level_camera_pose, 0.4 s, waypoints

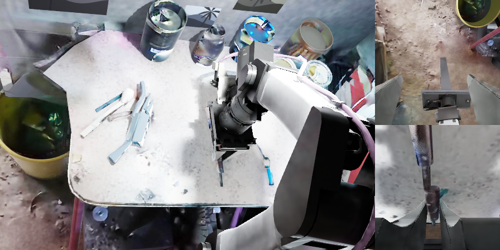R 269 687 263, 1 100 2, 100 -1 10, 16. L -299 396 244, -6 89 46, 99 1 12, 87. Camera 711, 26 88 41, 96 -28 0
R567672316501600502600499510016 L425599311494589546599501512087

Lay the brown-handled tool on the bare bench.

R568673316499600502599501510000
